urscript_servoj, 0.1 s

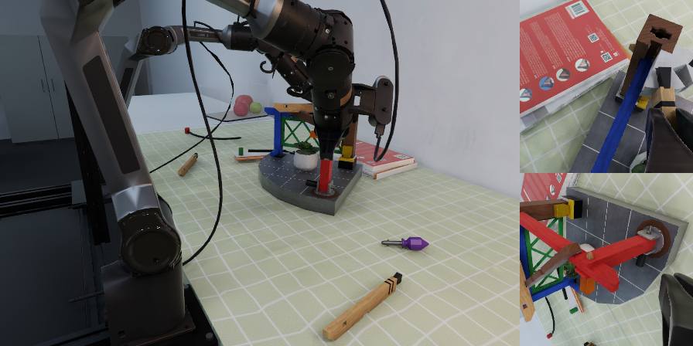R joints -7 79 -52 54 48 3, 342 -200 181, 48 52 -71, -49 -51 -71, 0. L joints -25 116 -107 -7 42 7, 504 48 199, 61 -36 -71, -51 -86 0, 9. Camera -46 -676 337, 42 84 -34, 89 -45 0
servoj([-0.1146, 1.3831, -0.9114, 0.9436, 0.8398, 0.0577]) # right
rq_move(255) # right
servoj([-0.4359, 2.0195, -1.8710, -0.1222, 0.7347, 0.1305]) # left
rq_move(233) # left

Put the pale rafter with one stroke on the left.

servoj([-0.4352, 2.0229, -1.8557, -0.1285, 0.7151, 0.1391]) # left
rq_move(255) # left
